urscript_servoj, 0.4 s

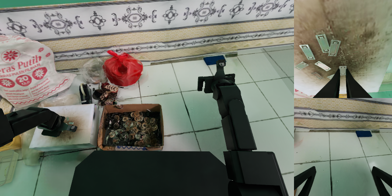R joints -6 9 -1 -90 0 2 39, 611 -277 352, 85 -10 -52, -1 -99 17, 99. L joints 32 -47 -76 51 -15 -43 -13, 422 495 134, 2 25 -97, -99 11 0, 10. Torso joints 294. Base. Camera 218 25 835, 50 0 -86, 1 -100 1
servoj([-0.1133, 0.1639, -0.0133, -1.5790, 0.0060, 0.0262, 0.6816]) # right
rq_move(2) # right
servoj([0.5561, -0.8217, -1.3349, 0.8924, -0.2553, -0.7428, -0.2294]) # left
rq_move(231) # left
set_torso([0.294])
set_base([0.000, 0.000, 0.0000])

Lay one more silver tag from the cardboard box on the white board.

servoj([0.5561, -0.8217, -1.3359, 0.8897, -0.2571, -0.7416, -0.2294]) # left
rq_move(189) # left
set_base([0.000, 0.000, -0.0001])
